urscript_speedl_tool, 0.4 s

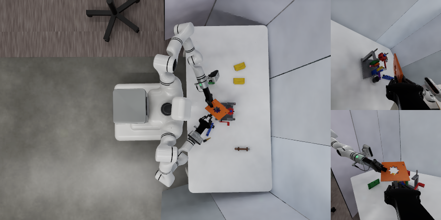R 294 1875 9, 61 21 77, 77 9 -63, 17. L 305 1836 85, 39 39 -83, -36 -77 -53, 8. Camera 2007, 0 100 3, 100 0 0

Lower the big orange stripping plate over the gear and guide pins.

speedl(in_tool([-0.001, 0.000, 0.000, 0.00, 0.01, -0.01]), a=5) # right
rq_move(121) # right
speedl(in_tool([-0.001, -0.001, 0.000, 0.00, 0.00, 0.00]), a=5) # left
rq_move(255) # left
